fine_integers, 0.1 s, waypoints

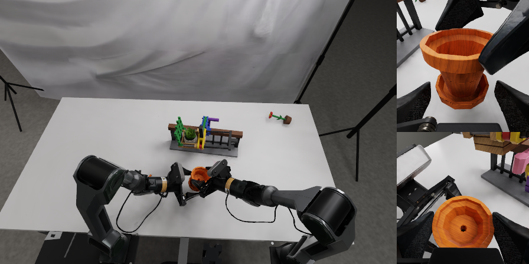R 248 20 122, 45 75 -49, 77 -60 -22, 78. L 235 53 67, 28 -81 -53, -94 -33 1, 88. Camera -98 10 910, 57 4 -82, 6 -100 0
24830,2027,12243,-21124,-8643,-10748,7768,23462,5278,6657,19070,-13474,10556,8784

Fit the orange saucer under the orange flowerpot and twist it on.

24832,2030,12276,-21247,-8612,-10696,6422,23963,4557,5928,19208,-13597,10633,8812
